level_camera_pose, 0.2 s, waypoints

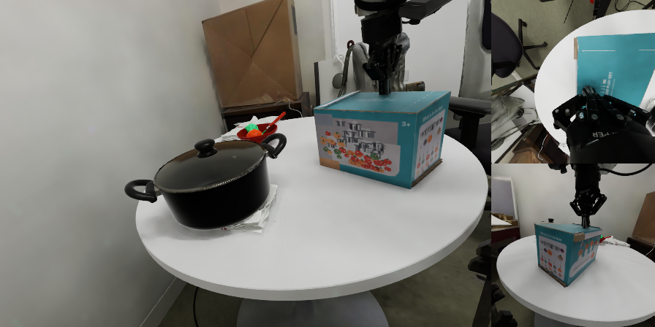R 310 135 585, 13 99 9, -80 16 -58, 1. Camera 313, -9 40 91, 98 21 0
R578534396513599509420516442001

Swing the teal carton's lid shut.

R577535397511599508420514441041
